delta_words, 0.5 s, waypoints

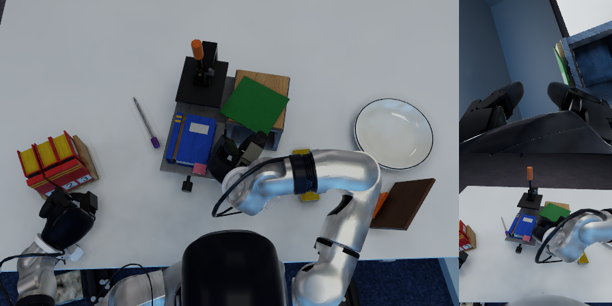R 52 677 292, 47 -4 88, -30 93 21, 27, tips -13 67 129, -14 103 127, -49 43 59. L -343 795 205, -41 45 80, 89 -1 46, 0, tips 3 79 121, 5 85 127, 46 40 57. Camera 849, 0 93 36, 100 0 0

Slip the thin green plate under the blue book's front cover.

R right 1 down 33 tipnear 10 ccw 2 tipright 15 close 3t500499500i500500500 L right 0 tipaway 0t500500500i500500500
